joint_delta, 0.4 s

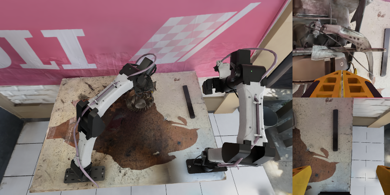R joints -12 76 97 -84 -5 -12, 270 -351 320, 46 -1 -89, 2 -100 1, 94. L joints -44 123 126 -67 -8 -50, 383 -26 210, 41 -19 -89, 9 -97 24, 0. Camera -162 -6 917, 56 -2 -83, -7 -100 -2

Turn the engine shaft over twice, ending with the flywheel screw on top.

L529451459475498536500
